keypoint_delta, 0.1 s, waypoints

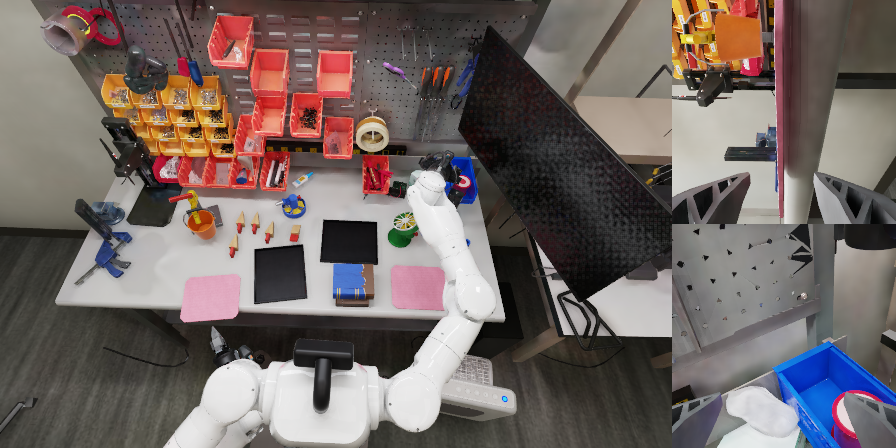R 382 917 844, 44 42 79, 85 11 -52, 66. L -403 1198 344, -51 0 86, 0 100 0, 34. Camera 1198, 1 84 54, 100 -1 0

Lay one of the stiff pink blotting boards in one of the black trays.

R500500500503501498496500503 L481498534498502500498493499
